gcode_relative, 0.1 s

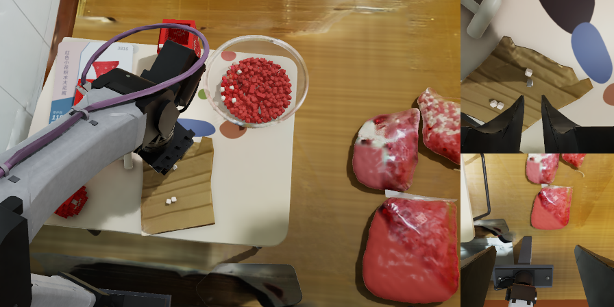R 273 -273 323, 47 0 -88, 1 -100 1, 87. L 257 143 47, 16 20 -97, 80 -60 1, 18. Camera 50 -4 737, 30 7 -95, 8 -100 -4

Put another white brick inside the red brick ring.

T1 G91 G1 X0.0 Y0.0 Z0.0 A0.0 B0.0 C0.0 S87.0
T2 G91 G1 X0.2 Y-0.7 Z0.1 A0.1 B0.0 C-0.1 S18.7
